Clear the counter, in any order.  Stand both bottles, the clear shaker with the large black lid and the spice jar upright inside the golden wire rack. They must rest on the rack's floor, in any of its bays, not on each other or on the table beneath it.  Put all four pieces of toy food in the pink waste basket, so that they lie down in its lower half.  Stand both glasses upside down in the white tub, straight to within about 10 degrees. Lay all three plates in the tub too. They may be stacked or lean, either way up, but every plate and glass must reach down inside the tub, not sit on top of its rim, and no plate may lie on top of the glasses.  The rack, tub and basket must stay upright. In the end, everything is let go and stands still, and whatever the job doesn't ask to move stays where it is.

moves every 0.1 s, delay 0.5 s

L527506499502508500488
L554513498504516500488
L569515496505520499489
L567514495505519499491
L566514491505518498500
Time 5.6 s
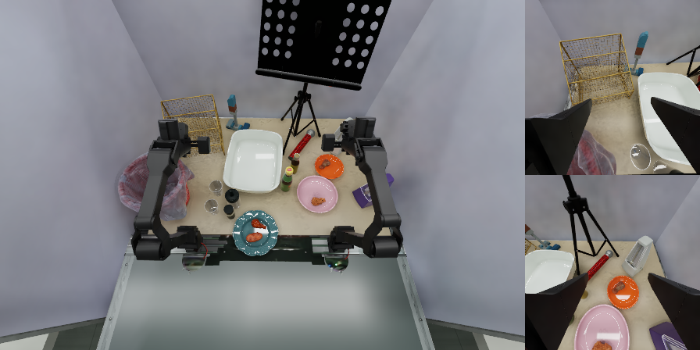C562 R578666378500564577600498502087 L430666379502566575600500498087

L566513488505519498505
L566514486504519498500
L566512485505518498500
L566514484504518498500
L565513483504517497500
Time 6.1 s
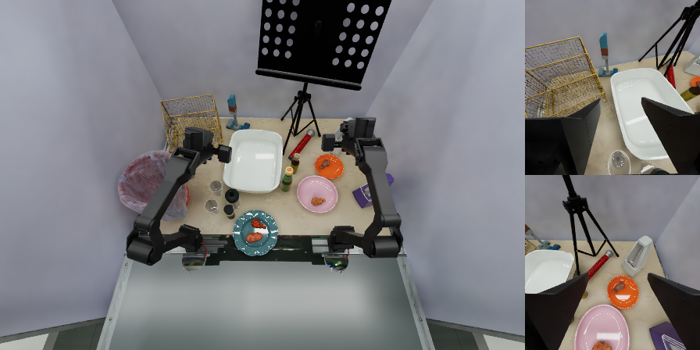C562 R578666378500564577600498502086 L458672376523560576596501470062

L563513480504517497500
L563513477504518497500
L560514476504517497500
L557512476503516497500
L541508481502512497500
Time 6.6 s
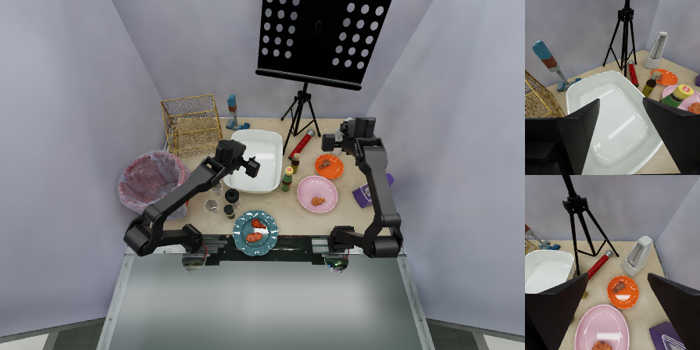C562 R578666378500564577600498502086 L491679368548553569582501442063

L528505487502508498500
L512503494501504499500
L504501498
hold
hold
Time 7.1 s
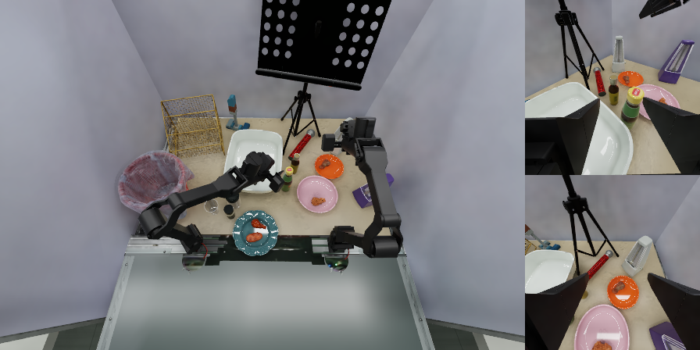C562 R578666378500564577600498502086 L521685357569547555562501422063

hold
hold
L510509503
L518516507501501500500
L519518509501501500490
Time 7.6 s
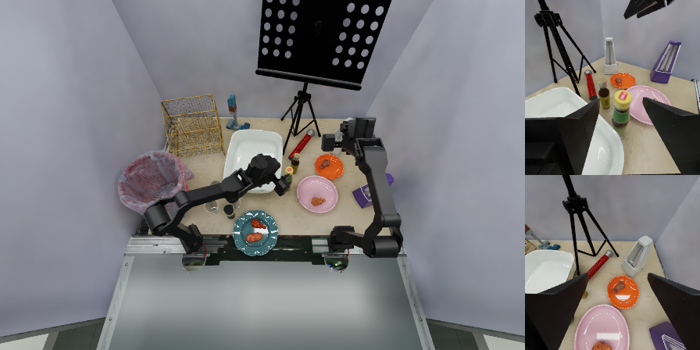C562 R578666378500564577600498502086 L525686355573545552558501419063

L516515509500500500490
L511509507500500500494
L507505505
L503503503500500500460
L501501501500500500460
L500499501500500500464
L500499501501500500473
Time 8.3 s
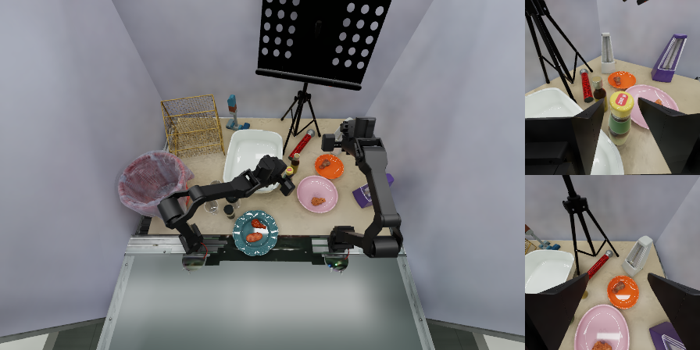C562 R578666378500564577600498502086 L533694357573545551557501418051

L500499500500500500473
L500500500500500500473
hold
hold
hold
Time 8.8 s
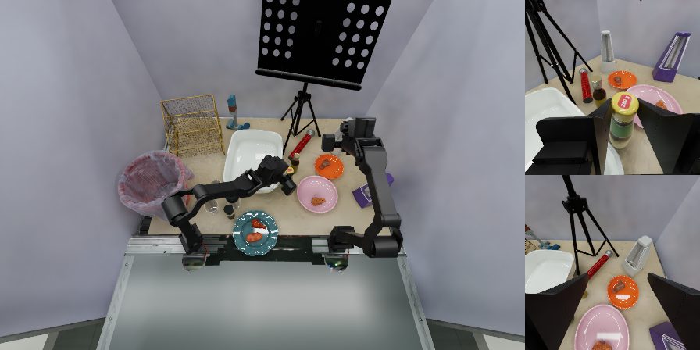C562 R578666378500564577600498502086 L534695358573545551557501418028

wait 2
L501479497
L503457494
L499441497500499500490
L494436502
L480448513500495499490
L469458523501491499490
L458468533501487499490
L451474537500486499490
L447478539500485499490
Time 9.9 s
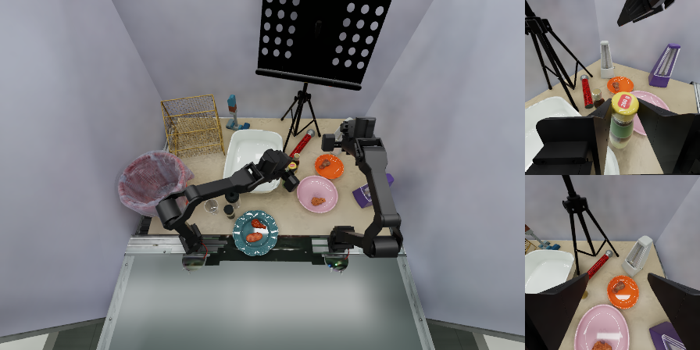C562 R578666378500564577600498502086 L534680357572547551557502418028

L447478538501485500490
L446480535501485500490
L443483533501485499490
L441486532501485499490
L440487531500485500490
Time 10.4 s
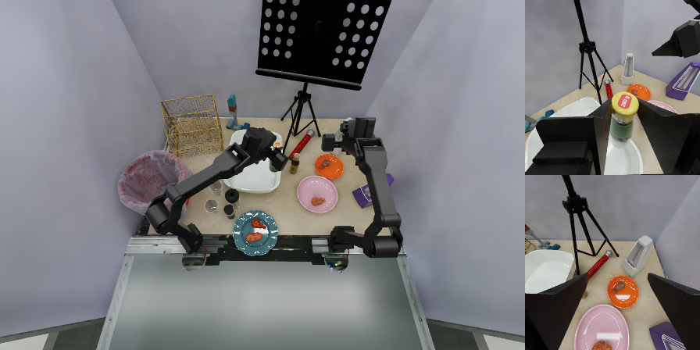C562 R578666378500564577600498502086 L516663372561547564571502430028

L439487530501485500490
L439488530501484499490
L440489530501485499490
L440489529501485500490
L440489528501486500490
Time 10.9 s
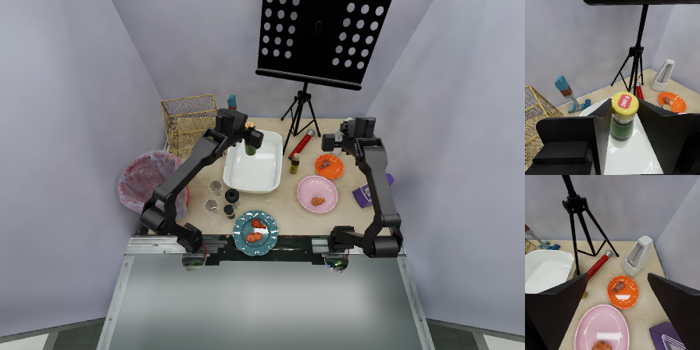C562 R578666378500564577600498502086 L487656390542547578587501451028

L439490528501485500490
L438492525501485500490
L437496523500485500490
L436498520501485500490
L435499519501485500490
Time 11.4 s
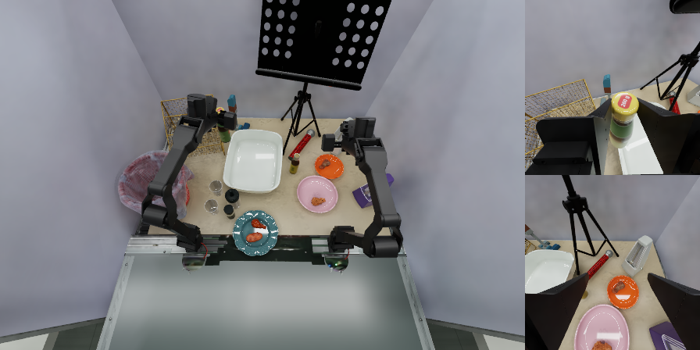C562 R578666378500564577600498502086 L457651406521546586597501476028

L438499517501486500490
L441499516501487500490
L457499512501490500490
L471498508501493500490
L488496504501497500490
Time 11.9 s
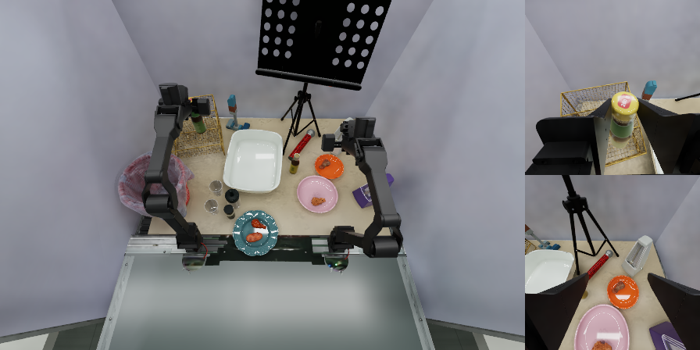C562 R578666378500564577600498502086 L425651419498547588600501502028

L496495501
L500496500
L501497499
L500496499
L500497500
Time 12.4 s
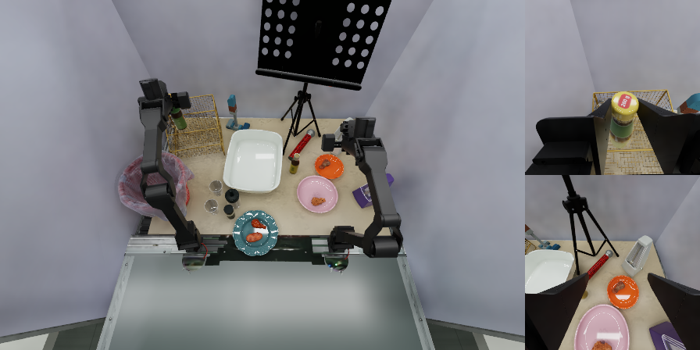C562 R578666378500564577600498502086 L402652425482547587598502519028

L500497500
hold
hold
hold
hold
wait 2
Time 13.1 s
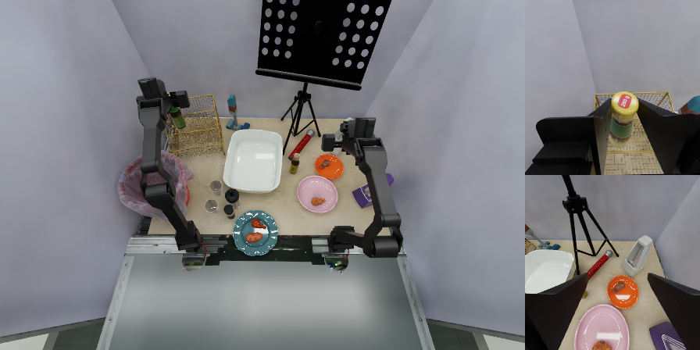C562 R578666378500564577600498502086 L401651425481546587598502520028

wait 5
L500514503
L500527506
L500543505
L500548503
L500551502
L500550502
L500538501
L500529501
L499517500
L500510500
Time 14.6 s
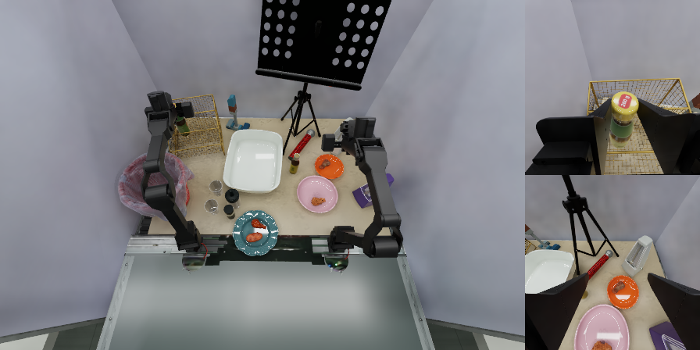C562 R578666378500564577600498502086 L402669427482546587598502520028

L500504500
L500502500
L500501500500501500526
L500501500500501500526
L500501500500500500525
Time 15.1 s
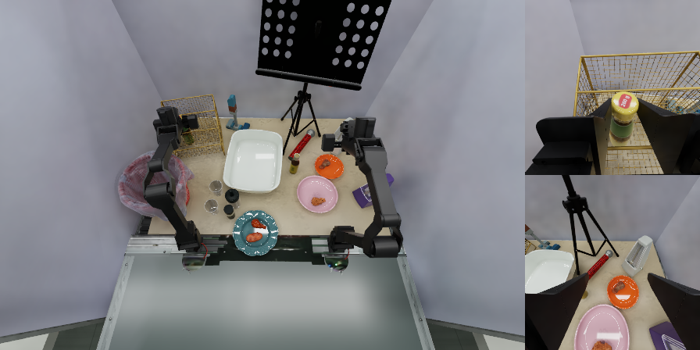C562 R578666378500564577600498502086 L402684426482546587598502519028

L500503500
L501504500
L500503500
hold
hold
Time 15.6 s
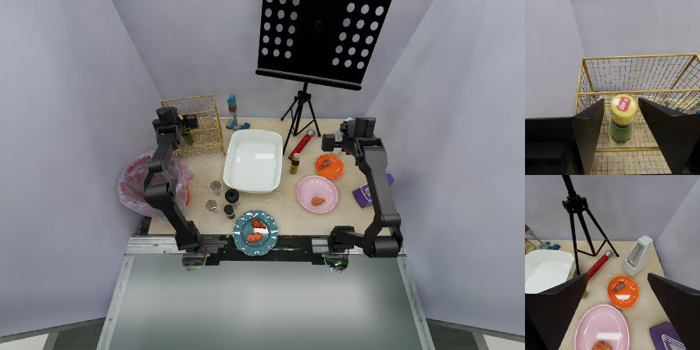C562 R578666378500564577600498502086 L402683427482544588598502519052

L506480497499502500500
L511460493499503500500
L528454486500508500500
L542462480500512500500
L551474474498514500500
L553479470498515500500
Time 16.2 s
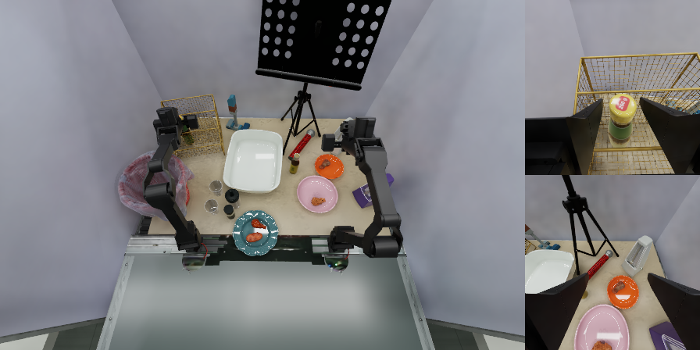C562 R578666378500564577600498502086 L402684427482545588598502519054

L549490460499514500500
L545502454498513500500
L542509449498512500500
L540512446498512501500
L539513444499513501500
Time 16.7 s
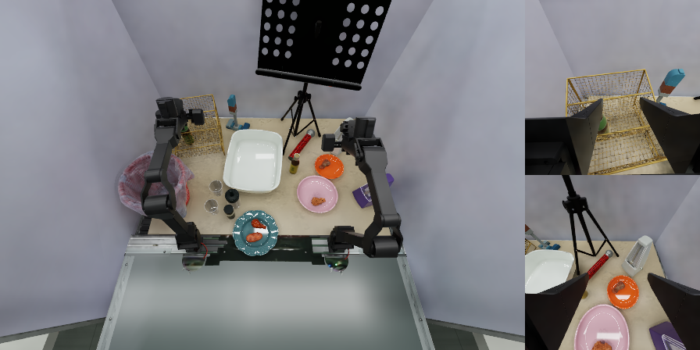C562 R578666378500564577600498502086 L417666419495546588600501505054

L539513445499514501500
L537515445499515500500
L534517444499515500500
L525524443498512500500
L518530443498510501500
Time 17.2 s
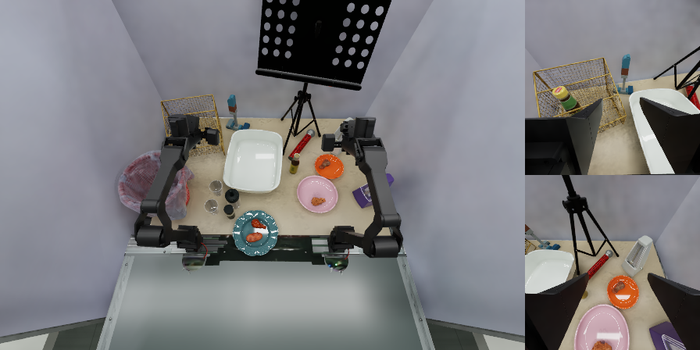C562 R578666378500564577600498502086 L442666392517549585598501480054

L512535443499509501500
L510536443499509500500
L509535445499511500500
L508533447499512500500
L506524461499509500500
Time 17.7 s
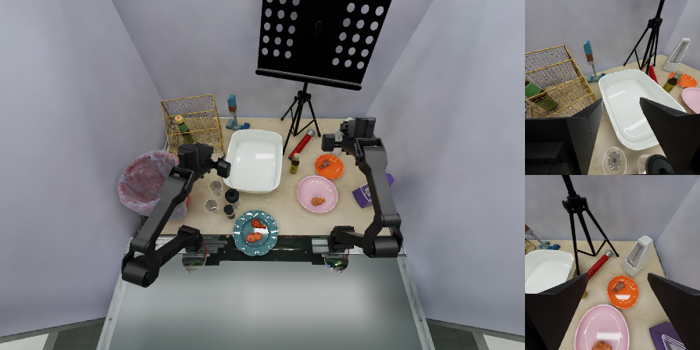C562 R578666378500564577600498502086 L459675363537551578590501456054

L504517474499507501500
L501506488
L500502496
hold
hold
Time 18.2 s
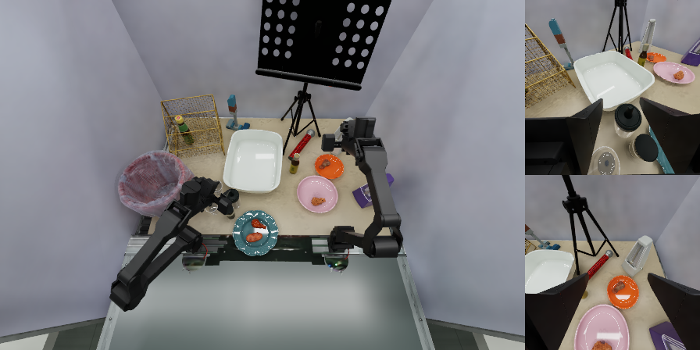C562 R578666378500564577600498502086 L464691338549552570581501442054

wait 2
L508510509
L515518517
L516521518500500499485
L513518516501500499485
L509514511500500500490
L506509507
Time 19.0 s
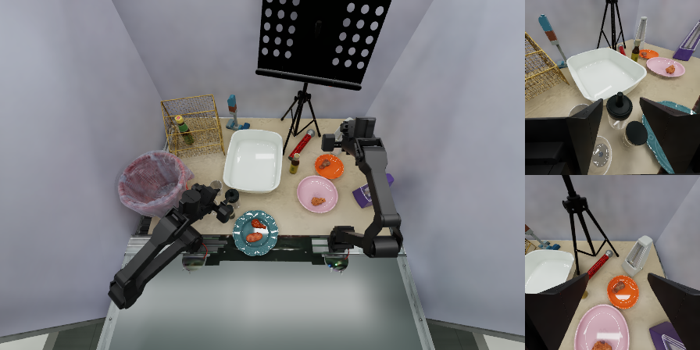C562 R578666378500564577600498502086 L465695331553552567578501437054

L503504503500500500464
L501501501500500500472
L500500500500500500480
L500501500500500500492
L500501500500500500492
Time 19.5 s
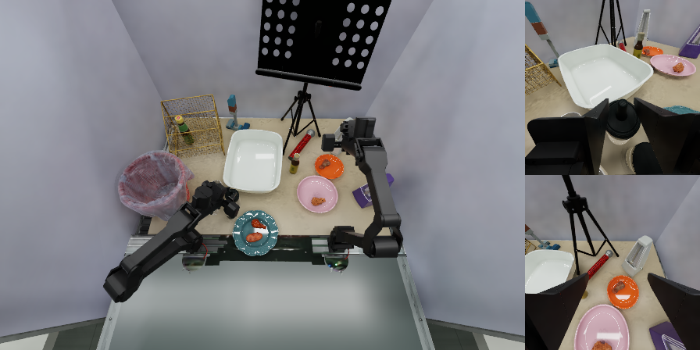C562 R578666378500564577600498502086 L471703338553552567578501437036

L500501499500500500492
hold
hold
hold
hold
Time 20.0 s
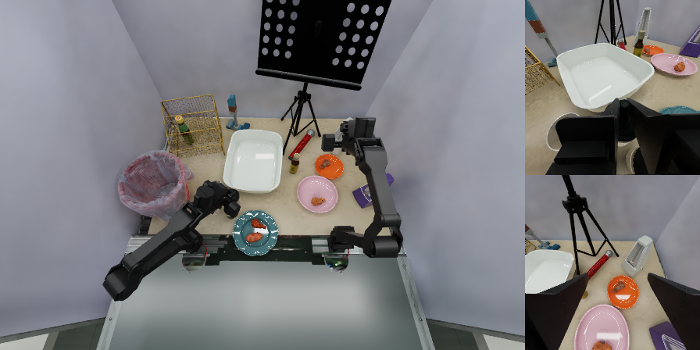C562 R578666378500564577600498502086 L471704339553552567578501437009

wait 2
L499479500
L499458500
L499443503500499499492
L498442505500498499492
L493446518501494499492
L490453529501490500492
L485461543501487500492
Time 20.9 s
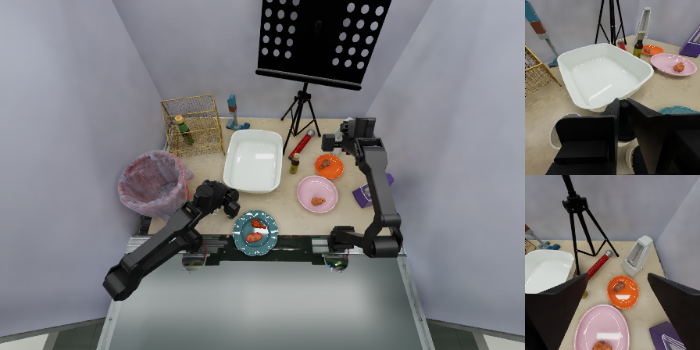C562 R578666378500564577600498502086 L471703339553553566578502437009

L482467551500485500492
L478474556500484500492
L478476556501484500492
L475480558501483499492
L475482559501483499492
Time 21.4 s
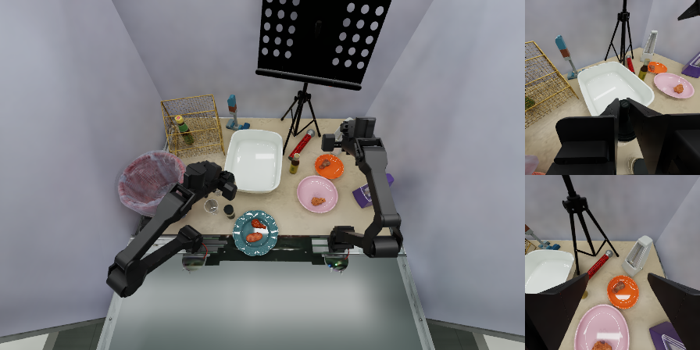C562 R578666378500564577600498502086 L469676346548552571583501444009

L474484558501483499492
L474484558501484500492
L473486558501485500492
L472488558501485499492
L470492556501485499492
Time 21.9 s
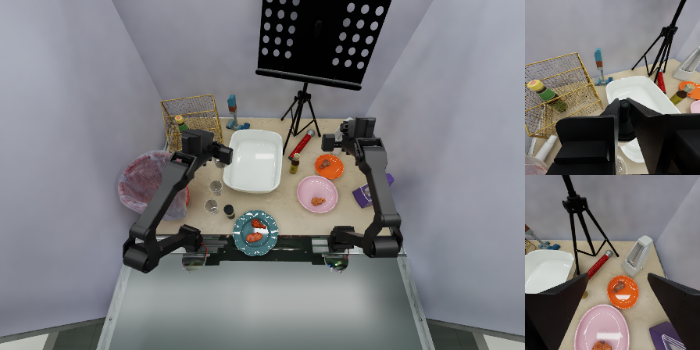C562 R578666378500564577600498502086 L457663377524553581596501471009

L468495555501485499492
L468499551501485500492
L469500548501486500492
L478500535501490500492
L485499524501494499492
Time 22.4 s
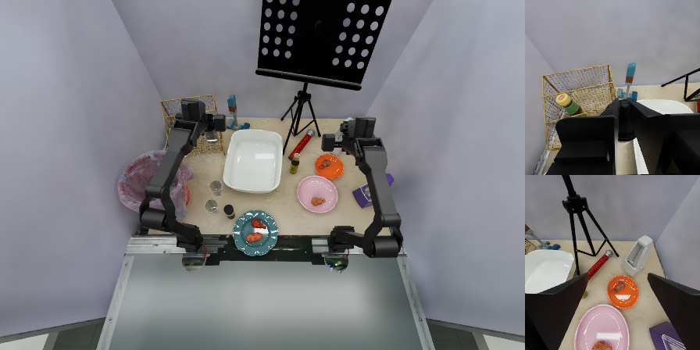C562 R578666378500564577600498502086 L444659404503553585600502495009

L494497512
L499497504
L500498500
hold
L500496500
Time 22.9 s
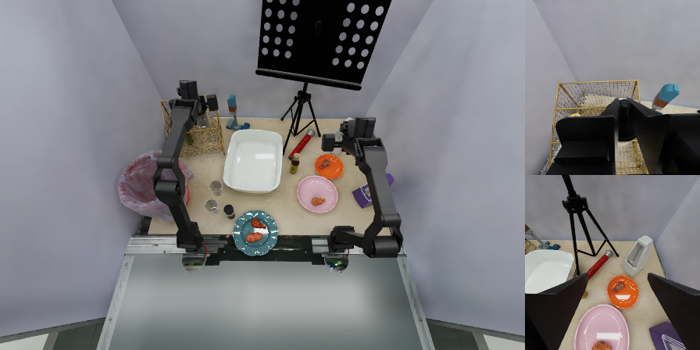C562 R578666378500564577600498502086 L428660429482553583598502520009

L500496500
L500497500
hold
hold
hold
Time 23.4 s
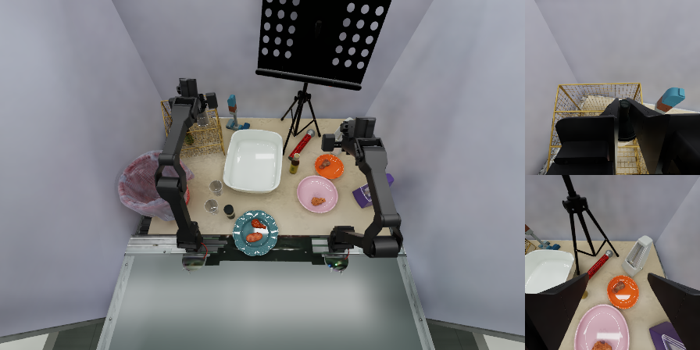C562 R578666378500564577600498502086 L427660431481553583598501521009

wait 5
L499513503
L498525507
L498542507
L499549504
L501551501
L500551501
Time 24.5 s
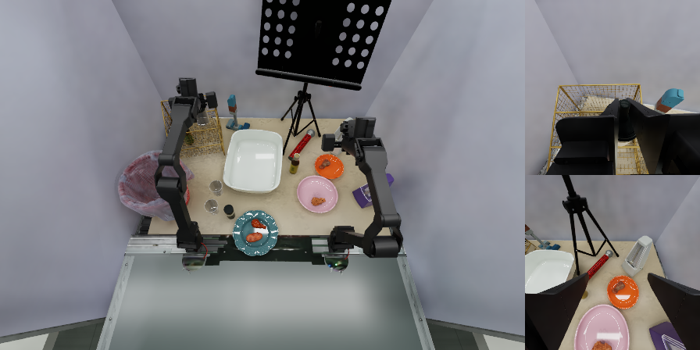C562 R578666378500564577600498502086 L427660431481552583598501521009

L500540501
L501532501
L501518501
L501510501
L501505500
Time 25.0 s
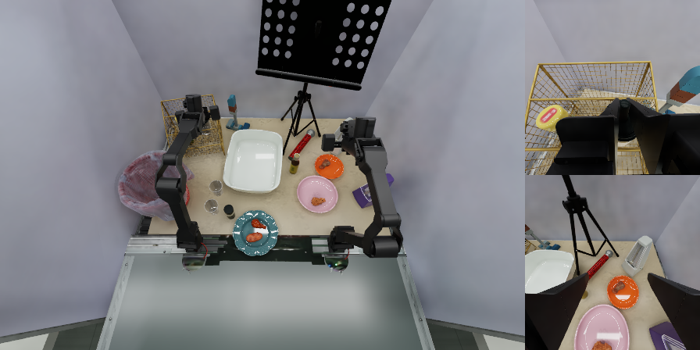C562 R578666378500564577600498502086 L427681433481552583598501522009

L500502500
L500501500499500501526
L500501500500500501526
L501501500500500500522
L501502499
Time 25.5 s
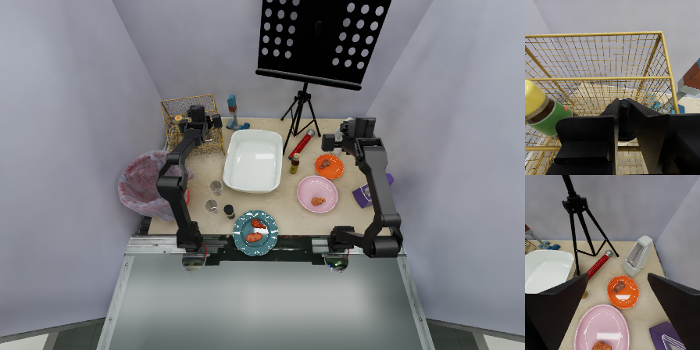C562 R578666378500564577600498502086 L427692433481552583598501521009

L500501500
L500502500
hold
L505481494499502500500
L510461489498504501500
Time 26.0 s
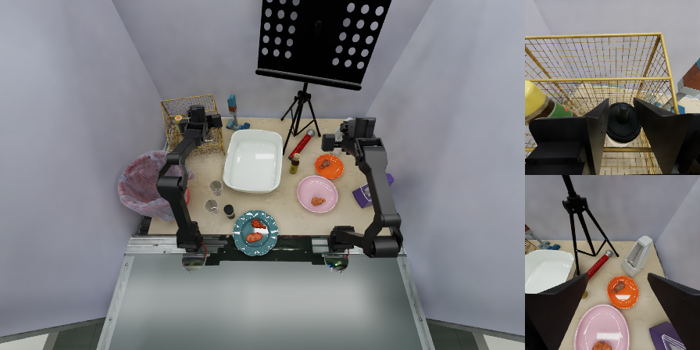C562 R578666378500564577600498502086 L427692433481552583598501522034

L524458476497510501520
L536469465495516501520
L541485455493519501523
L542493450493519502511
L534507444494516502507
L527517441494514501500
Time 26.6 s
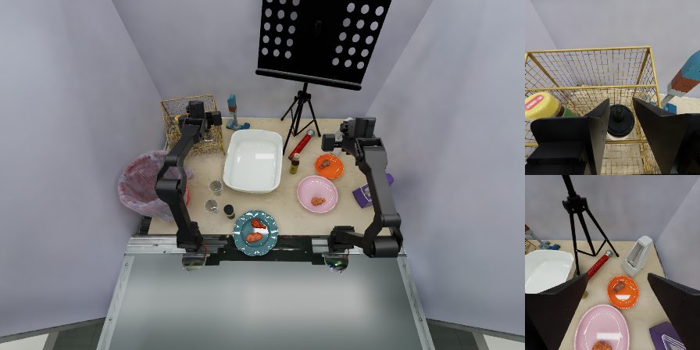C562 R578666378500564577600498502086 L428685431483553583598502520033

L523525439494514501500
L522526438494514502500
L522527437495515502500
L522526437495516502500
L519527437495516502500
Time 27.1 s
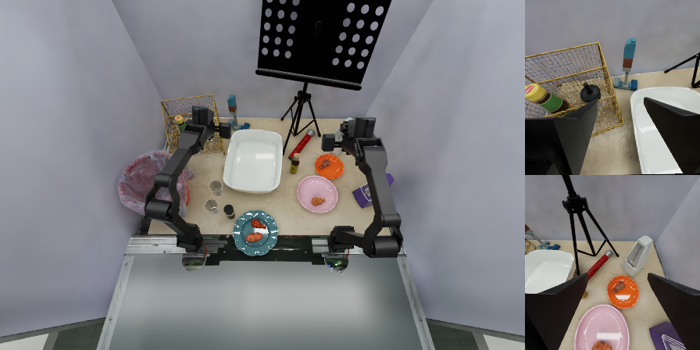C562 R578666378500564577600498502086 L449678405507562578599504488066

L518525437495517502500
L511525435495515502500
L504523434495512502500
L498523433495511502500
L495522433496511502500
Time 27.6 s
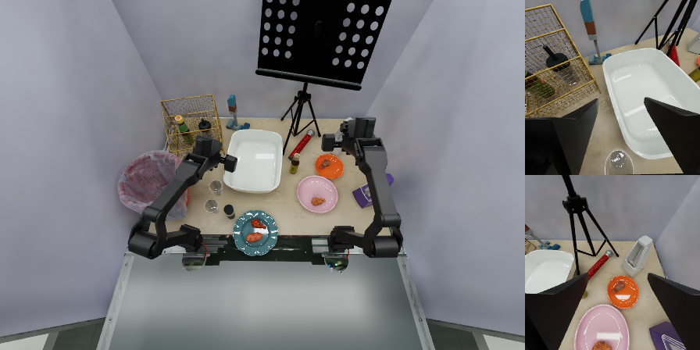C562 R578666378500564577600498502086 L460691373525569568593504463067

L493521436496512502500
L494520438496515502500
L496514454497513502500
L497509468498510501500
L498504486499504501500
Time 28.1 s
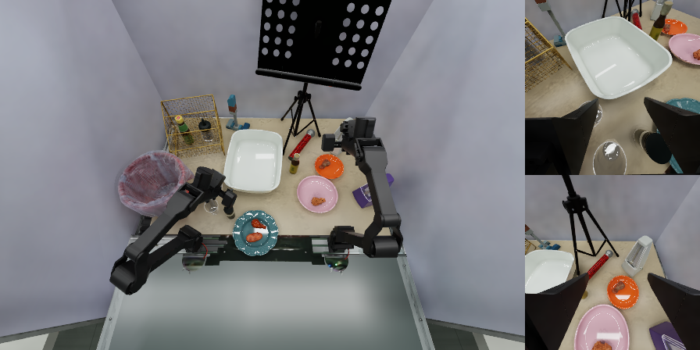C562 R578666378500564577600498502086 L463702340538575555581503441067

L499502496
hold
hold
hold
hold
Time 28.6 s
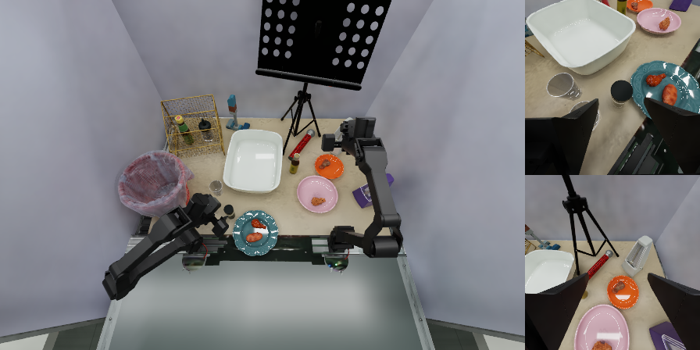C562 R578666378500564577600498502086 L461708316546577544567502426067

L507509506
L515517512
L516519514500500499492
L514516512500500499492
L509511509500500500495
L506507505
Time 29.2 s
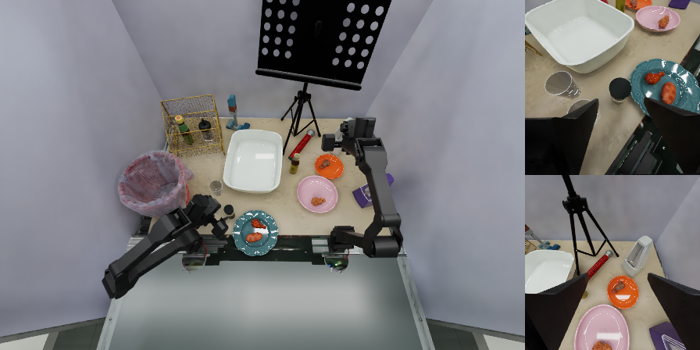C562 R578666378500564577600498502086 L461709316546578543567502426067

L502504502500500500460
L501502501500500500460
L500501500500500500460
L500500500500500500465
L500500500500500500465
